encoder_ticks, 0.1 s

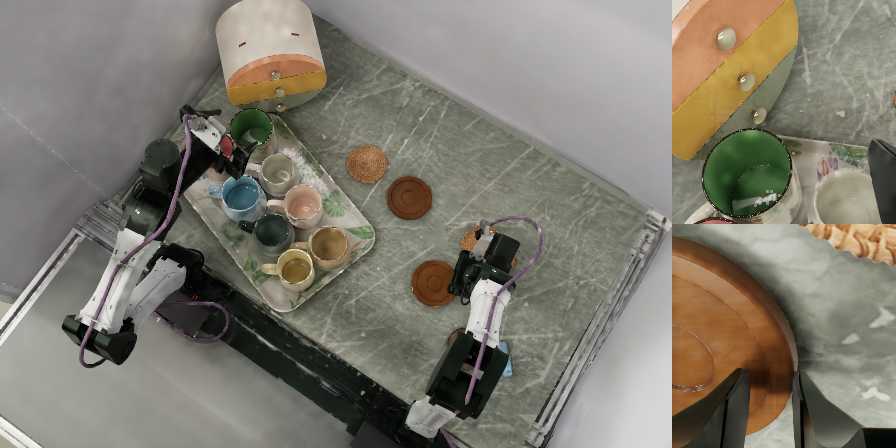R joints 8 108 66 -36 -13 -9, 335 -229 24, 19 25 -95, 31 -93 -18, 19. L joints 9 41 52 -21 13 11, 282 316 331, 98 -8 -16, -10 -99 -13, 92. Camera -21 -125 1439, 22 15 -96, 56 -83 0
2136,3274,2804,1633,1901,1951,19,2148,2514,2638,1809,2197,2168,92

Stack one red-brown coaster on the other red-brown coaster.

2139,3280,2795,1654,1913,1951,0,2148,2514,2638,1809,2197,2168,92
